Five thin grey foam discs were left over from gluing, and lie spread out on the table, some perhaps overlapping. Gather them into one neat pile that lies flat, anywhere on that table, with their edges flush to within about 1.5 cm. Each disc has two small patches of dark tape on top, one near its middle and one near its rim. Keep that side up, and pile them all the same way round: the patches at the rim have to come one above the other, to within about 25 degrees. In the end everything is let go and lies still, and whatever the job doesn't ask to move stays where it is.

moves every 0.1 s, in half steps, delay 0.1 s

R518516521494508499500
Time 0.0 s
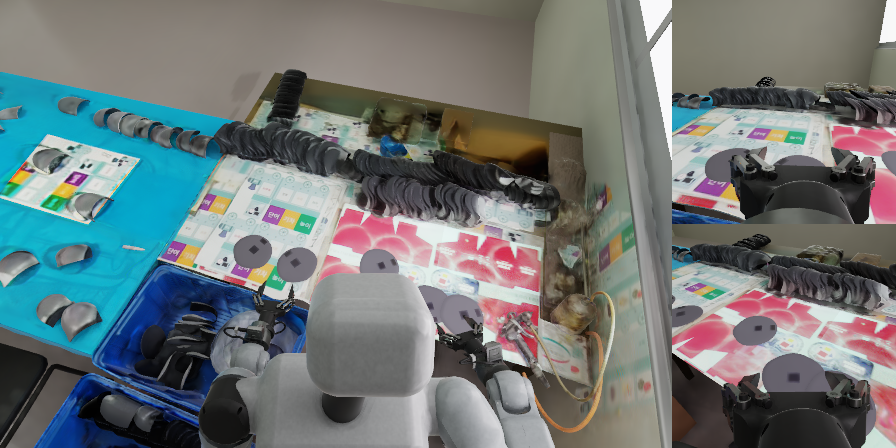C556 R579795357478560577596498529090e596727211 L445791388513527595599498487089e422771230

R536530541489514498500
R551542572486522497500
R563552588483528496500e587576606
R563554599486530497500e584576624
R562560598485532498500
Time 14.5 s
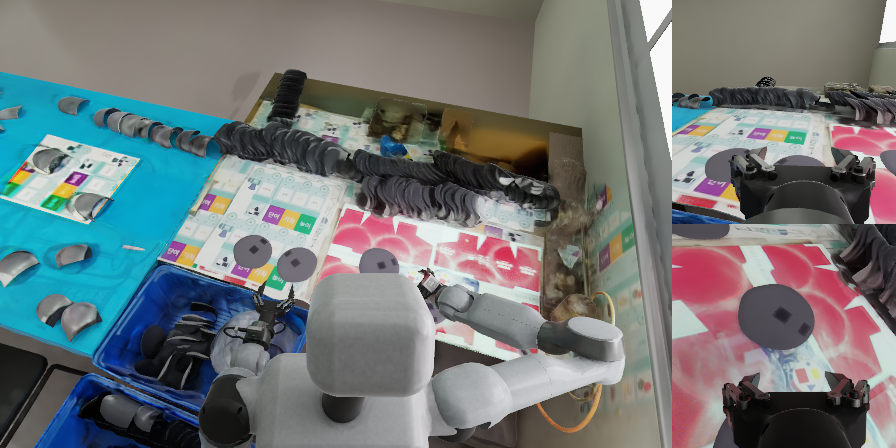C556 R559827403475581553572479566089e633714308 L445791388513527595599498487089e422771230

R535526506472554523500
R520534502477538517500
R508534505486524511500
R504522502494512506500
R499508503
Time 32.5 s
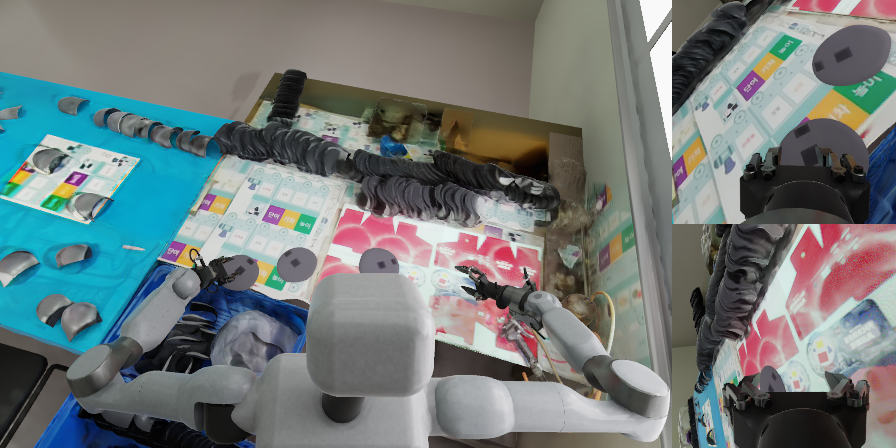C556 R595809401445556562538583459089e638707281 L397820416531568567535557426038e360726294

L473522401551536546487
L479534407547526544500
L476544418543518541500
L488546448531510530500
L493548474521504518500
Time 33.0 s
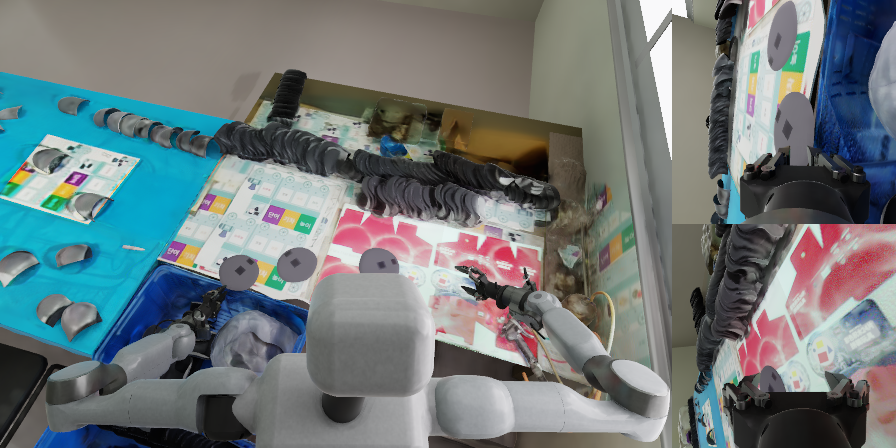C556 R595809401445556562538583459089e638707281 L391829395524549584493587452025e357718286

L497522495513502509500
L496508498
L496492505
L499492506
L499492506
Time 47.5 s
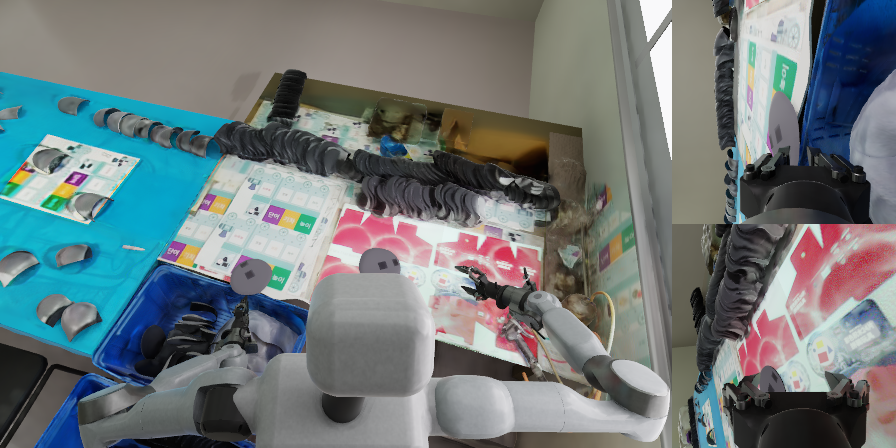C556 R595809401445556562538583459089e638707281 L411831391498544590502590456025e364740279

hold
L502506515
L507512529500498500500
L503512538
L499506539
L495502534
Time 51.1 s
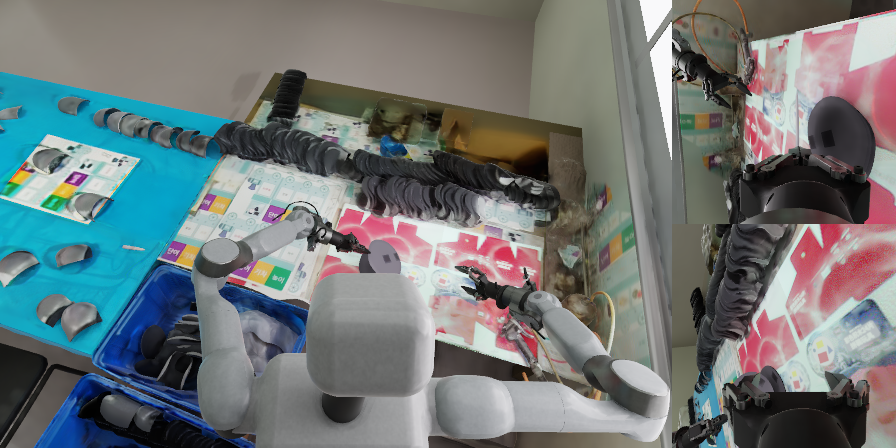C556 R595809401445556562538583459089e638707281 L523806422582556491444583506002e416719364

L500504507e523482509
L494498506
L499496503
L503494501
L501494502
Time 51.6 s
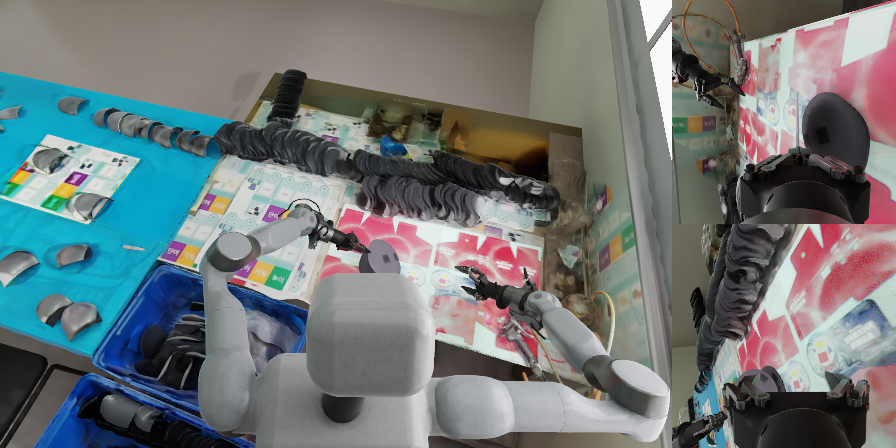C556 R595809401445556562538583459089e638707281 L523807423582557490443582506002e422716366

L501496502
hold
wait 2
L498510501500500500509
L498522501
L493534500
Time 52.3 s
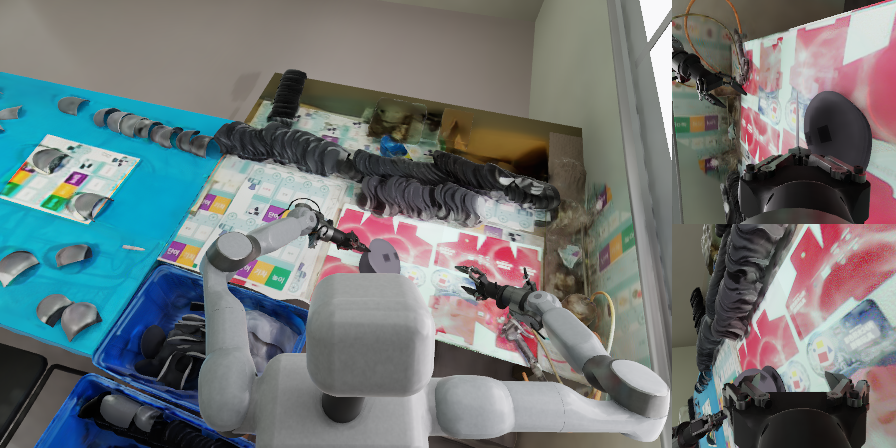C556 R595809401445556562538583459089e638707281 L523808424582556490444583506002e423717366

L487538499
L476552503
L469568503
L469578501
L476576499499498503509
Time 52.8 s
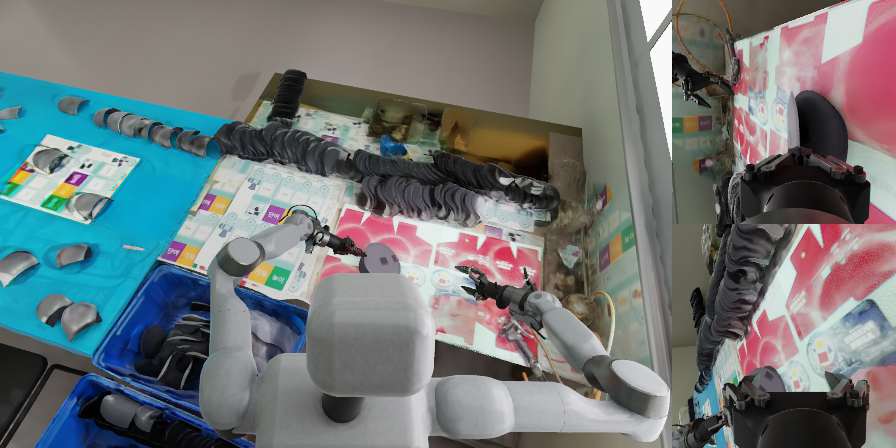C556 R595809401445556562538583459089e638707281 L518820424583556490445583506004e426723366

L486552500499500503514
L492532498499500503514
L492512503501500502510
L487506501
L481502500
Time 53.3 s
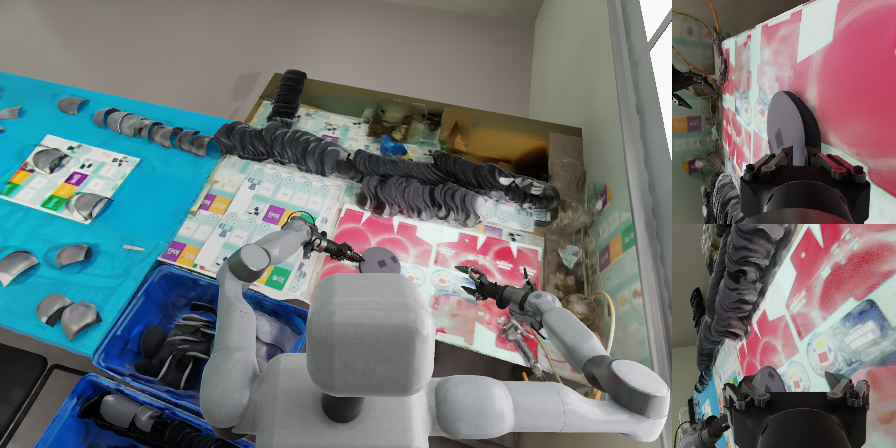C556 R595809401445556562538583459089e638707281 L516827424582556490444583507018e430728365

L473498503
L481498500
L493498500
hold
hold
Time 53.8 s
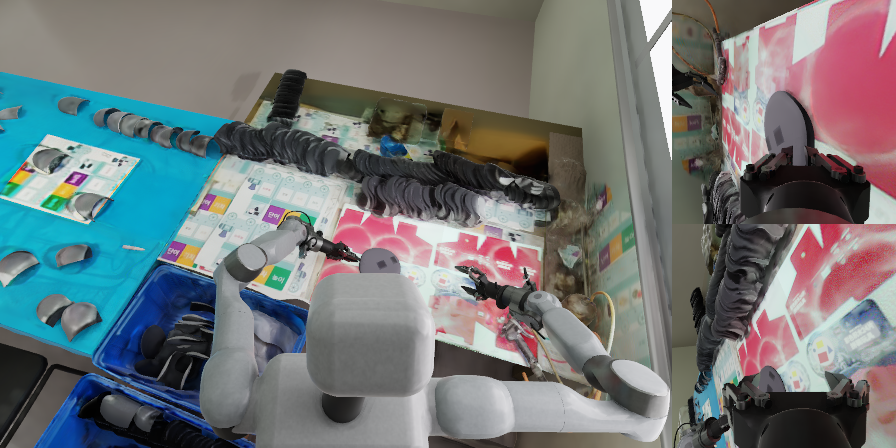C556 R595809401445556562538583459089e638707281 L513826425582557491444582507018e427725365

hold
L481478500
L463452502
L446430508500500500540
L442424506498500501540e471412507
L454442503498500501540
L463460502499500503540
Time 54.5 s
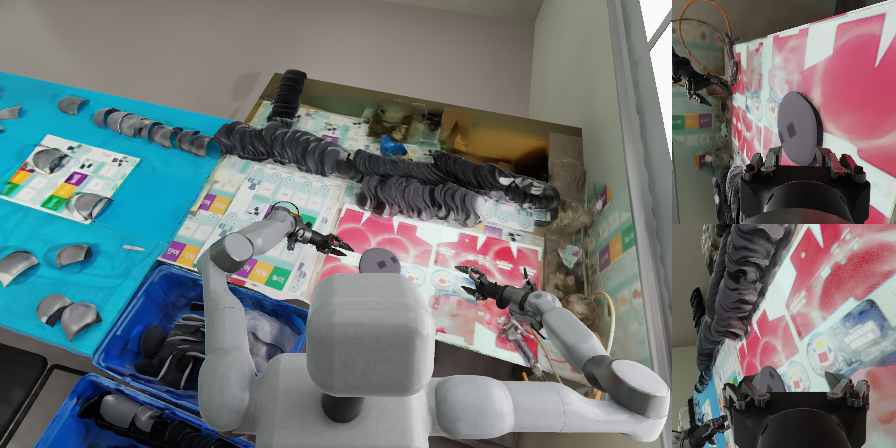C556 R595809401445556562538583459089e638707281 L502811427582556491444583506059e421714366

L482484495498500501531
L493494497500500500518
L501502497500500500505
hold
hold
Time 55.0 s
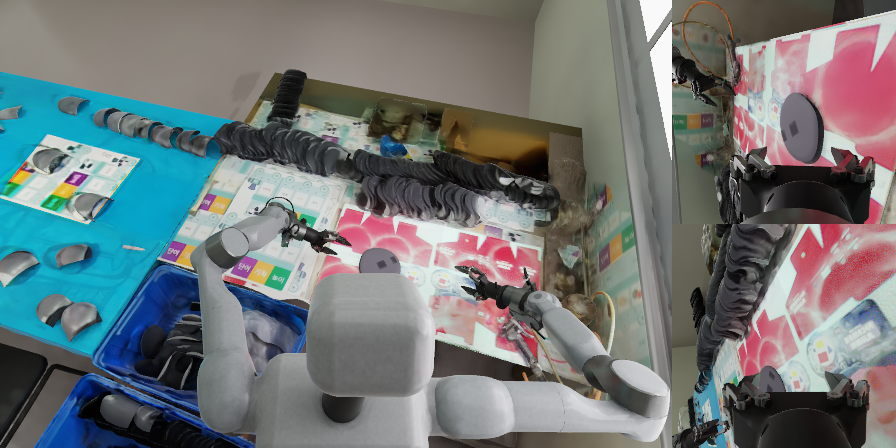C556 R595809401445556562538583459089e638707281 L500809426582556490444583506089e420708366

hold
hold
hold
hold
hold
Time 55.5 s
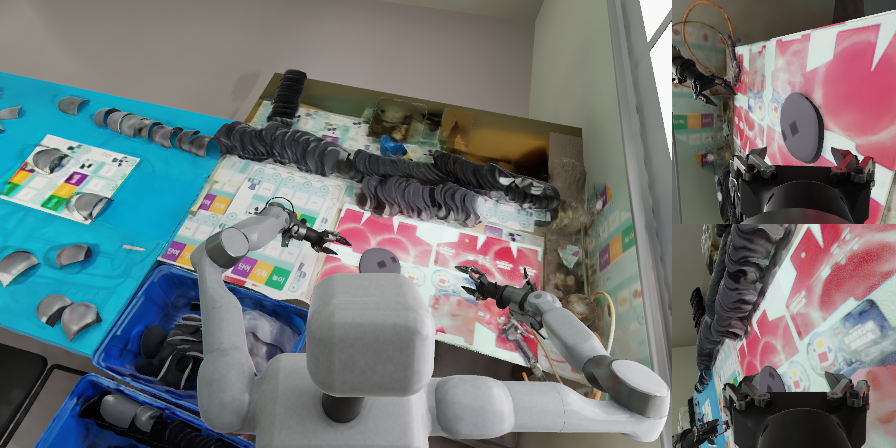C556 R595809401445556562538583459089e638707281 L500809426582556490444583506089e420708366

hold
hold
hold
hold
hold
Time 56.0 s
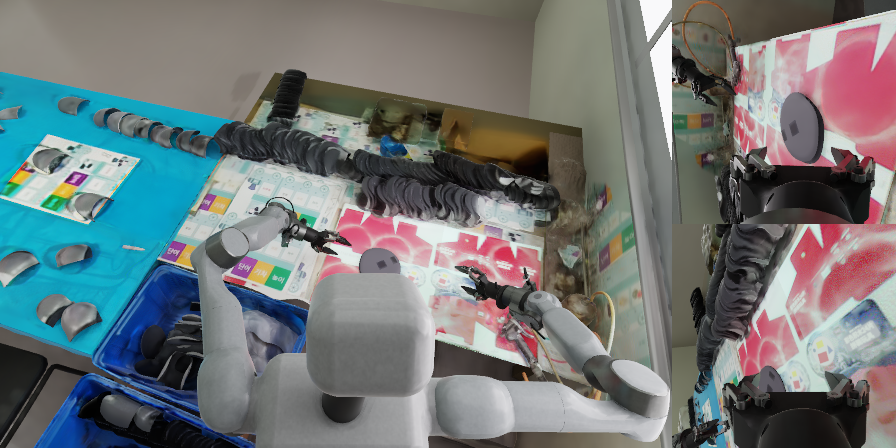C556 R595809401445556562538583459089e638707281 L500809426582556490444583506089e420708366

done
